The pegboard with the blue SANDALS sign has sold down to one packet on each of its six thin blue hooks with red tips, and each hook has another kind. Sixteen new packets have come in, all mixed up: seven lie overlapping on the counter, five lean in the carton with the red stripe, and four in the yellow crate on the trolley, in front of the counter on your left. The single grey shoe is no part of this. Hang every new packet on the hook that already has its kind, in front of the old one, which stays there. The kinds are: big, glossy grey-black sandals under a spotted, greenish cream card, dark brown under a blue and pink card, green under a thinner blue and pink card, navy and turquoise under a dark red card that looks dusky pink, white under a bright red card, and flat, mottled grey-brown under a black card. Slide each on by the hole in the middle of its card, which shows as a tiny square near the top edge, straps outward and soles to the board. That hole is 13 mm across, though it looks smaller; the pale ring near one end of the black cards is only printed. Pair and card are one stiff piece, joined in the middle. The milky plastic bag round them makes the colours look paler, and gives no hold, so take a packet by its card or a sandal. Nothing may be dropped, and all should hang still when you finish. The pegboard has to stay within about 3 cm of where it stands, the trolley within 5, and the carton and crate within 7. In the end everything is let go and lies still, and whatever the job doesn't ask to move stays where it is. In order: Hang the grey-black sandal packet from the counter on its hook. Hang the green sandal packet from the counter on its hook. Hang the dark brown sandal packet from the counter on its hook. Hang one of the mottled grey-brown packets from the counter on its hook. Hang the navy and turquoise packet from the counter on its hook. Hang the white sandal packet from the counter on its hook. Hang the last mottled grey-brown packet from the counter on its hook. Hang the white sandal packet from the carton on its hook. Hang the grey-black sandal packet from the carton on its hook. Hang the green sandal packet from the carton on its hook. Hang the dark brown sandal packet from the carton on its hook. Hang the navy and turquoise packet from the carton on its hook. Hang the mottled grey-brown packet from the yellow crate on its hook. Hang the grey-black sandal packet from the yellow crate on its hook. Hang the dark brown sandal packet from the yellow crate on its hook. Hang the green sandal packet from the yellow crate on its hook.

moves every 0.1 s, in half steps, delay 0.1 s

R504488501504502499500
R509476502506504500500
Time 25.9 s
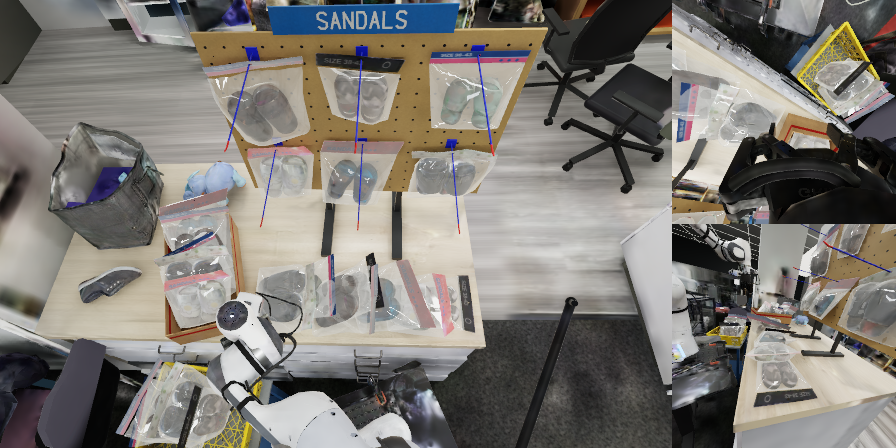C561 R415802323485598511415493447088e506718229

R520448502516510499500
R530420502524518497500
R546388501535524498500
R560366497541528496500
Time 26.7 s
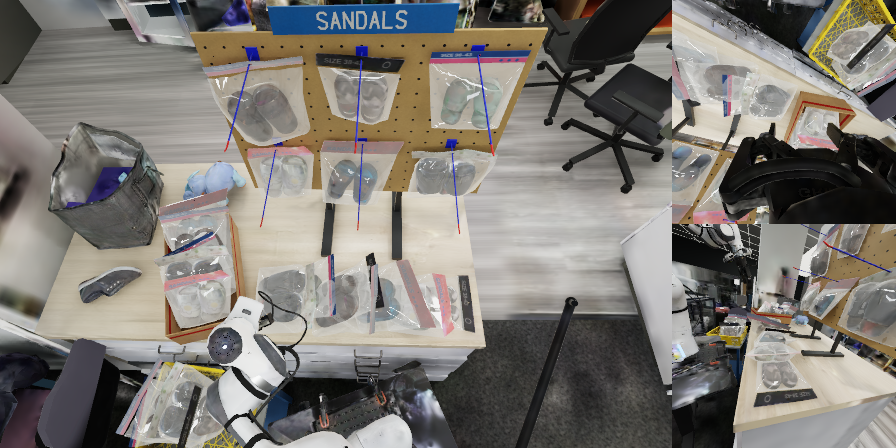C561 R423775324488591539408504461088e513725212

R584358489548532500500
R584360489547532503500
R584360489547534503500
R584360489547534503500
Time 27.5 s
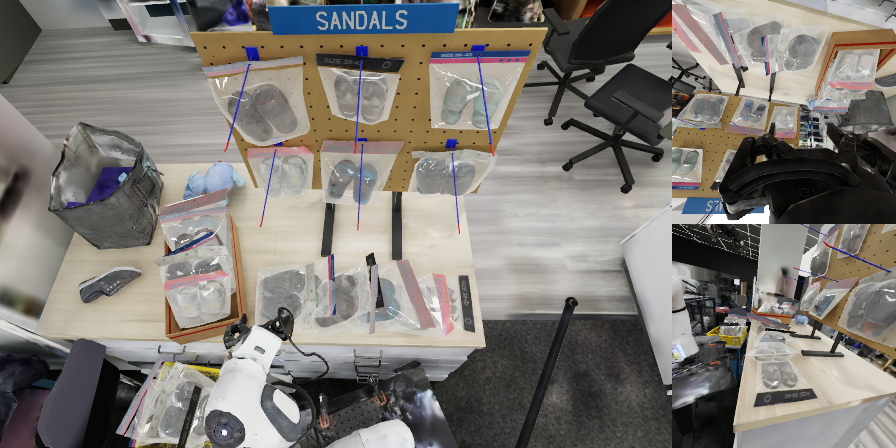C561 R443733322499563577401509491088e514742188

R579360487547530505500
R579360485549530504500
R580362482549530504500
R582362480549530504500
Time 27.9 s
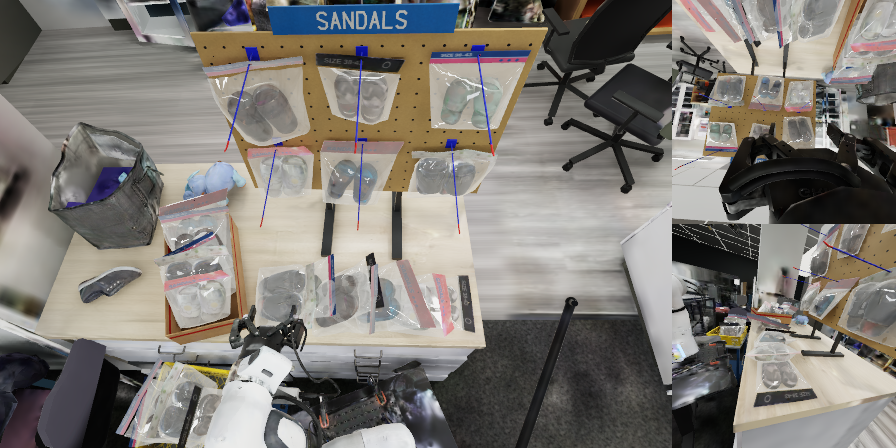C561 R454712319508544589400506506088e509750181

R577376479544526501500
R573386478542524500500
R560414484532518501500
R548434488525514501500
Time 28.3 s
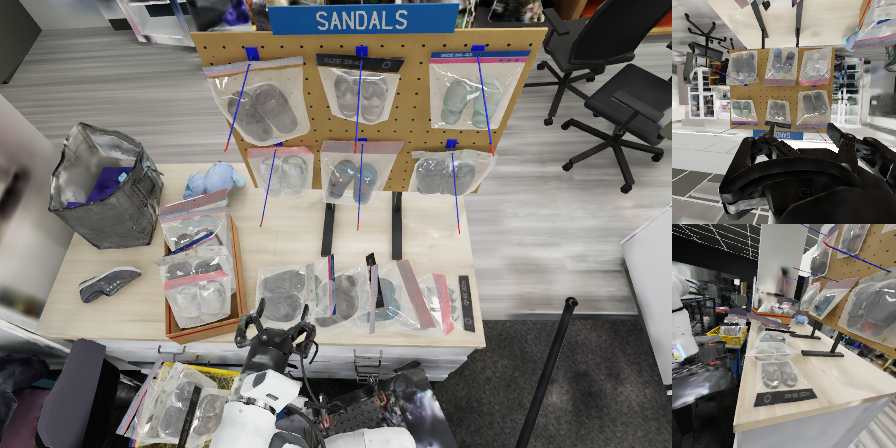C561 R463695316518525595402502518088e503755176

R534460494515510500500
R522474498510508499500
R515484502506506500500
R513488502506504500500
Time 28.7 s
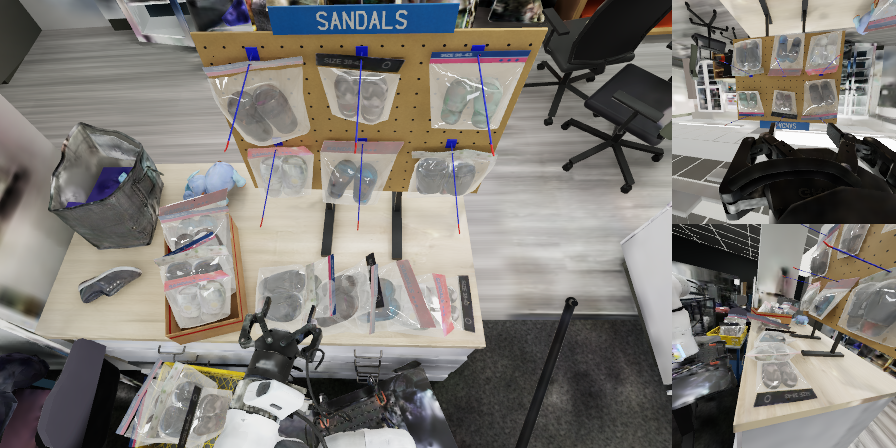C561 R467690315522518596402501522088e500757175

R511488503504504501500
R511490503
R511492503
R509494502
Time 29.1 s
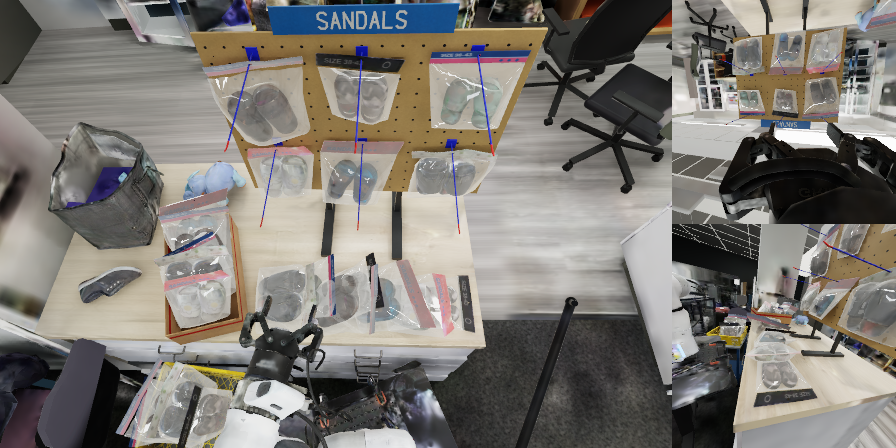C561 R468689315523517596403500523088e500757175

R504496499
hold
hold
hold
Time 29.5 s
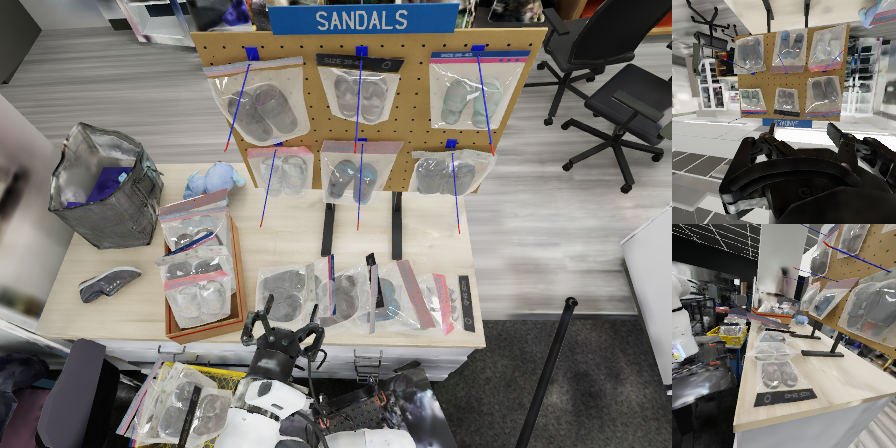C561 R469688315524516596403500524088e499757175

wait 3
R493504504497496497500
R488508508494494495500
R474516516488486489500
R462524526482480480500
R444534536475470474492
R431540542470464469492
R424544546467460466480
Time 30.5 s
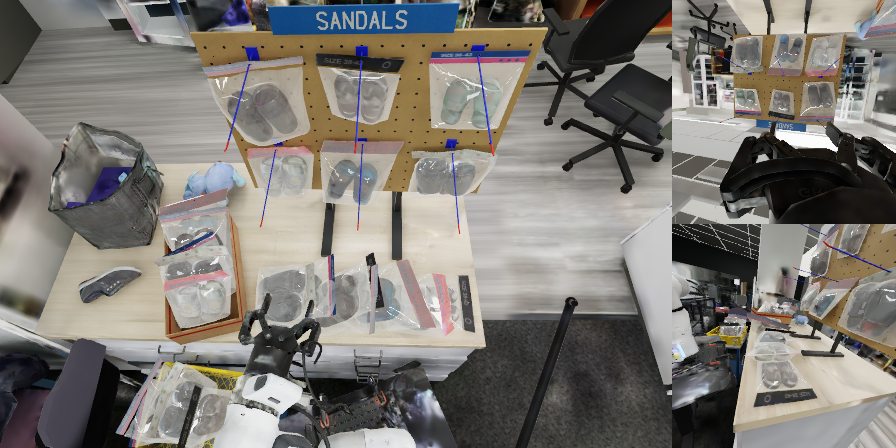C561 R465691317519519596402508518082e502755177

R422546546466458464486
R423548544466458464489
R425552541464456465500
R425554537464456463500
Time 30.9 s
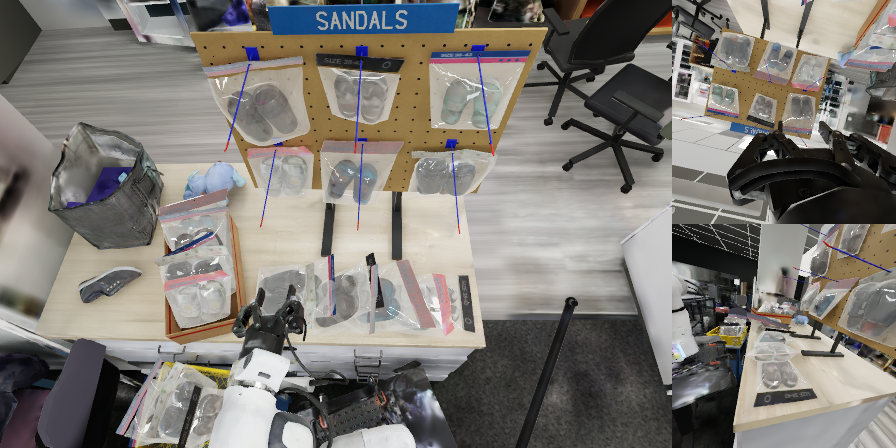C561 R456697324508529595403526500065e510747183

R426556533464456463500
R428556530466456464500
R429558528466456464500
R430562525466456464500
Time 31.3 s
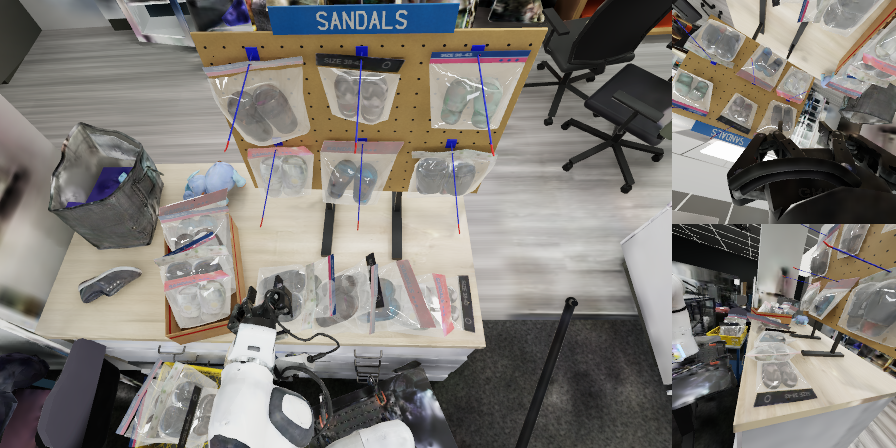C561 R448704329498541591411541479065e516739191

R434564522464456465500
R437566521464454465500
R439566518467454466500
R442568515467452466500
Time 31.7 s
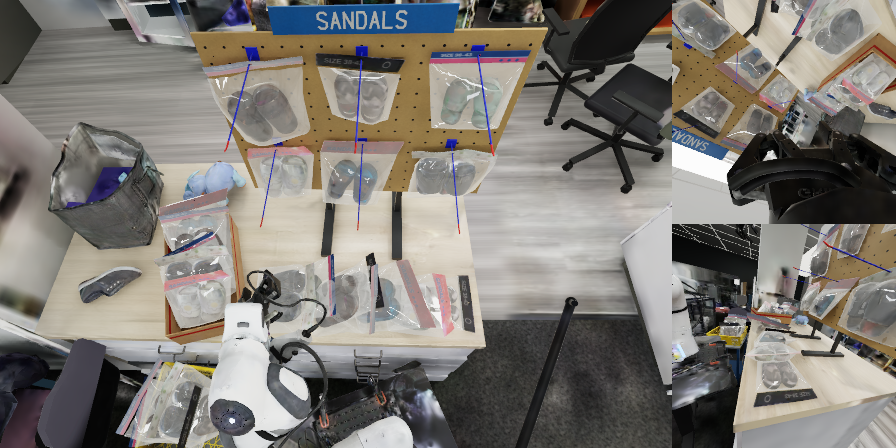C561 R441713334490554583424550458065e519733200

R443570513467452466500
R447572510467452466500
R448572507467452468500
R452574506467452468500
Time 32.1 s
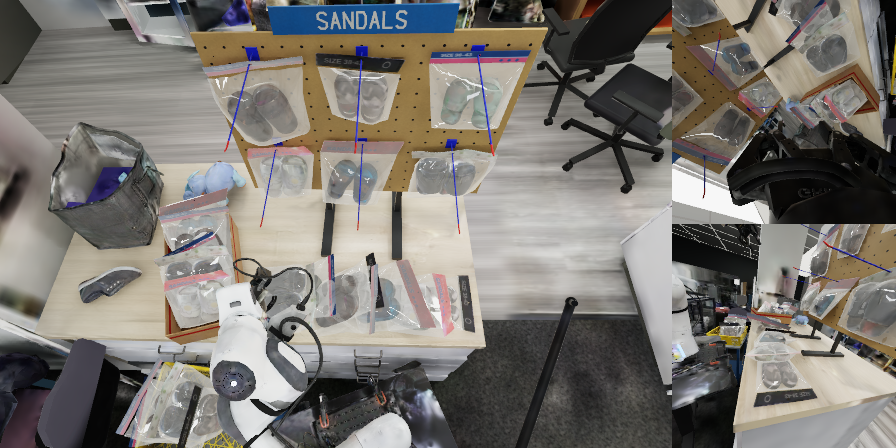C561 R436723337485567573443554439065e521728210

R455574503470450469500
R458576500470450469500
R460578499470450469500
R463578496470448471500
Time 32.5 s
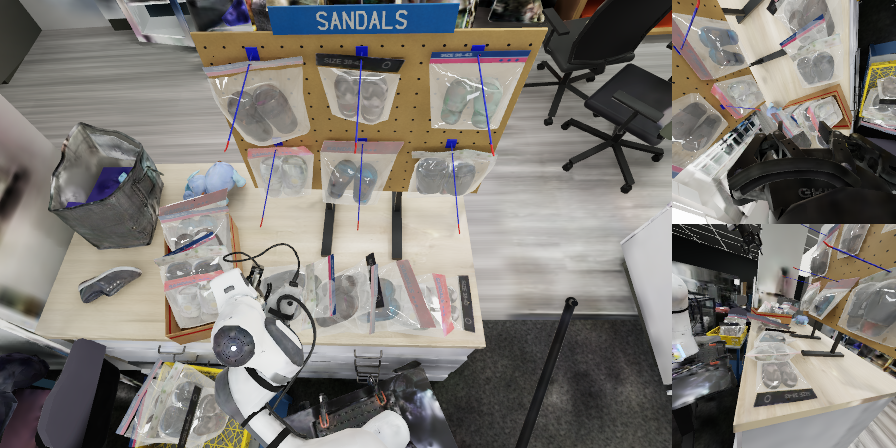C561 R432735340483579559468552421065e521723220

R463578496470448471500
R467580495470448471500
R470580492470448471500
R472580492471448473500
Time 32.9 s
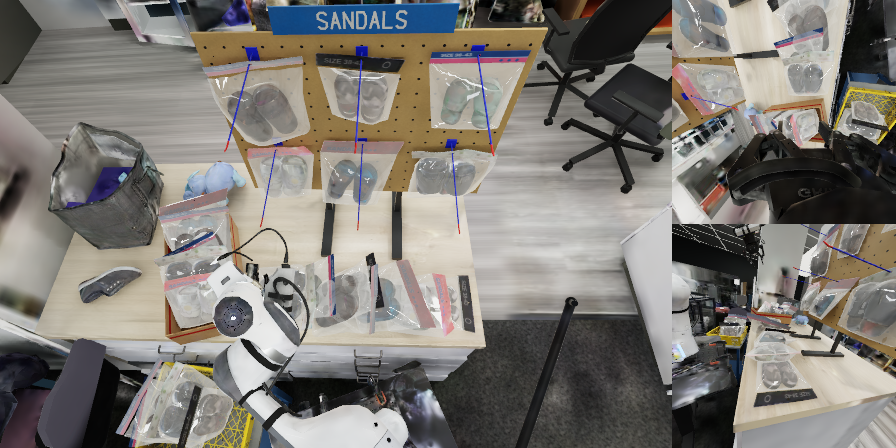C561 R430745342484587547490546412065e520721226

R474578491471448473500
R480578489472448475500
R481578487472448475500
R485580486470448476500
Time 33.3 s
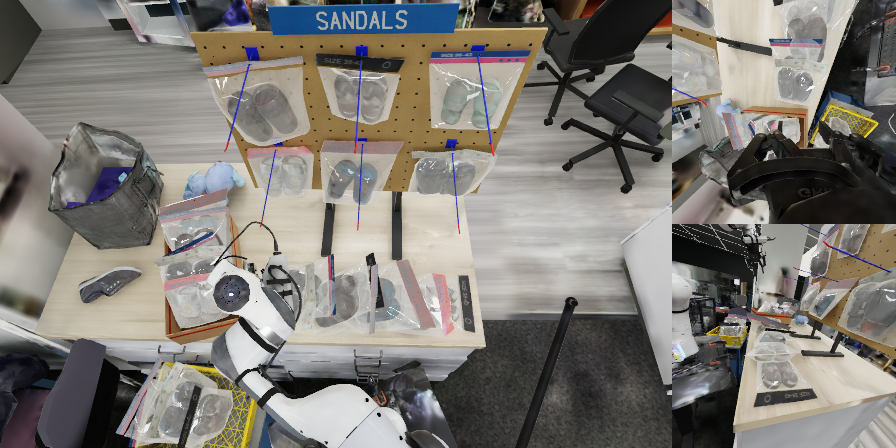C561 R430758343489593534516536408065e517719233

R488580487470448476500
R492580486470448478500
R494578487470448478500
R496578487469448480500
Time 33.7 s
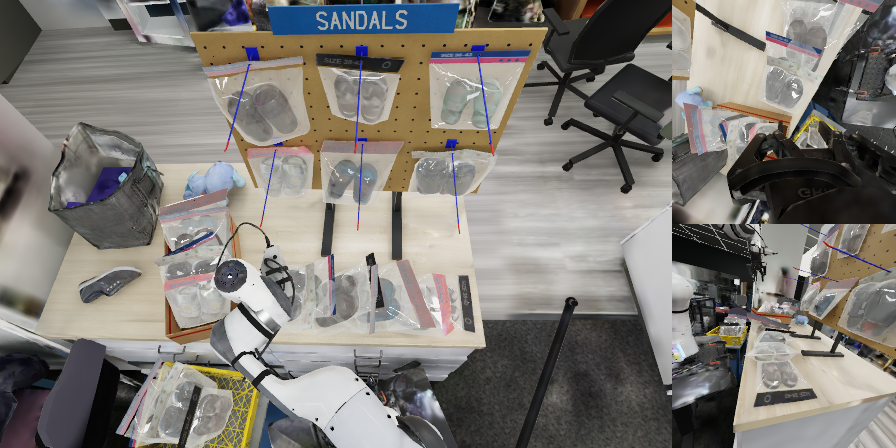C561 R431770344496598521540521411065e513717240

R498578486469448480500
R502576487468448483500
R505576488468448483500
R505576488468448483500
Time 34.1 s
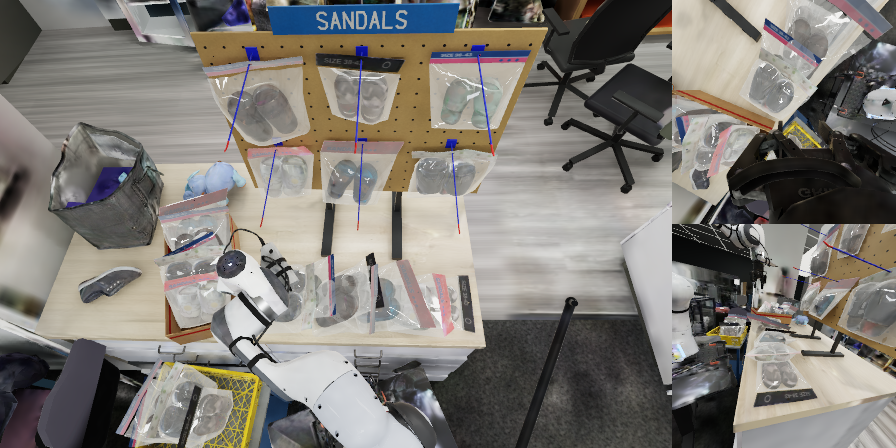C561 R435783344504600509560505420065e508716246

R505576490468448483500
R507576489468448483500
R508576491468448483500
R511574495468448484500
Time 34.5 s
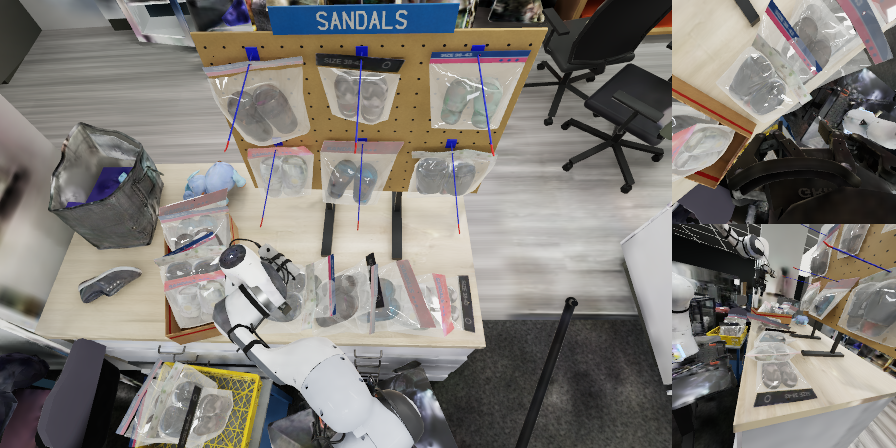C561 R439795345514599498576488437065e502716252

R513574496468448484500
R516572499468448483500
R519572501470448482500
R511548501477462486500
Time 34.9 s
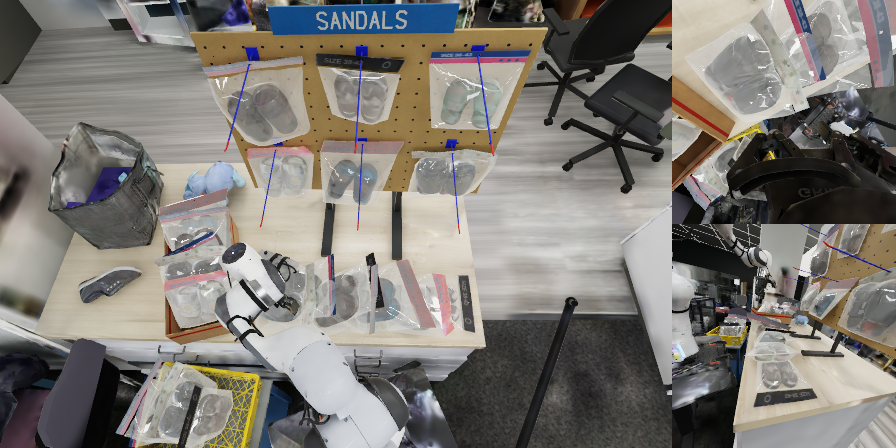C561 R443807346523597489587474458065e496717258

R511542501478464488500
R511536501478466488500
R513532500480466489500
R508524498483474493500
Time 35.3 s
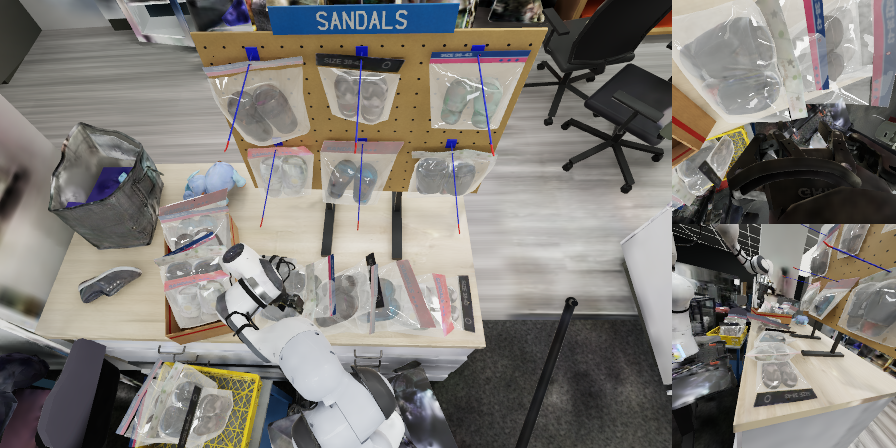C561 R446815347532594484590465475065e490719263

R505520496485478492500
R505516496486480494500
R505514496486480494500
R505514496486482494500
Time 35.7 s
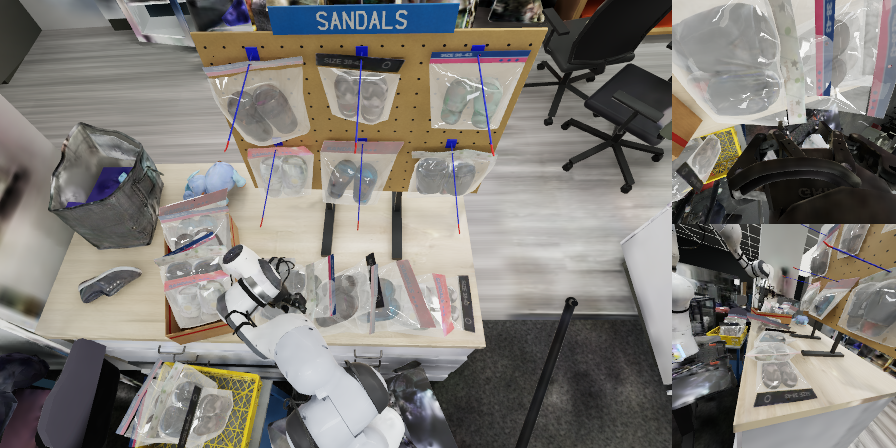C561 R448819347537591482591461485065e487720265

R505512496488482493500
R503512497488484495500
R503512495488484495500
R503508495488486495500
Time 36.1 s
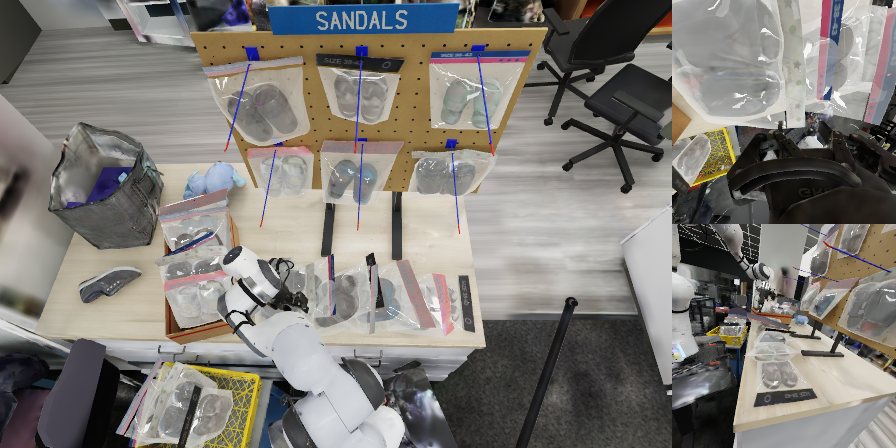C561 R449822348540590482590458491065e485720267

R500504494491488497500
R498498494491492498500
R496496493494494500500
R496494493494494500500
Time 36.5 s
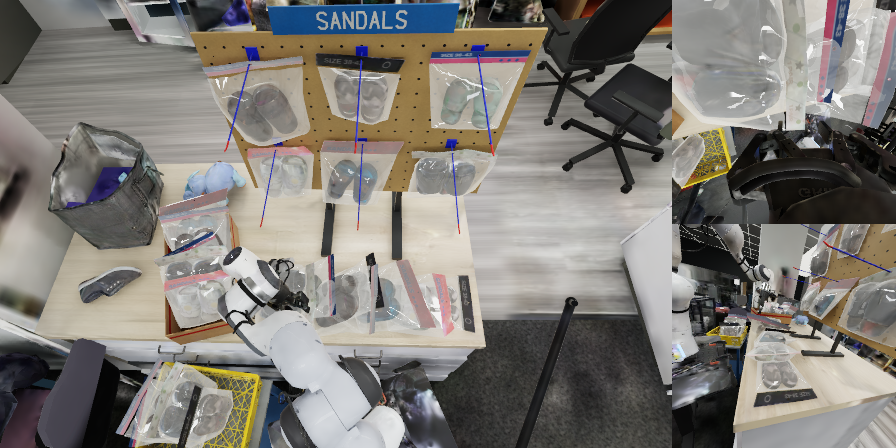C561 R450824348542589481590457495065e484721268

R495494491494494500500
R495494491494494500500
R493494492494494500500
R492496494
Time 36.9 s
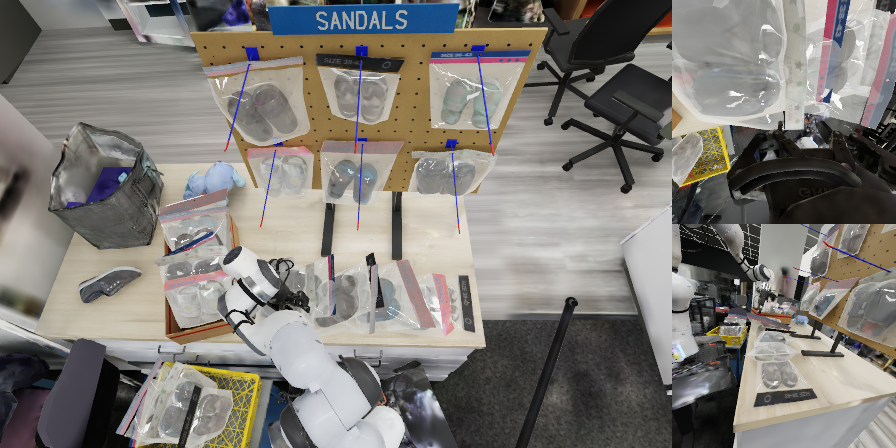C561 R451823348542589480590456497065e484721268

R492500494
R492502494
R494502495
R495502497
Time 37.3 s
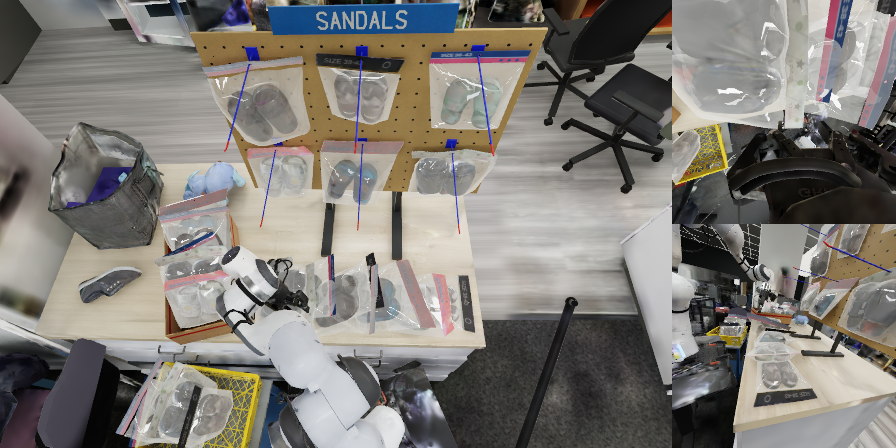C561 R450823348543588480590456499065e483721268

hold
hold
hold
hold
hold
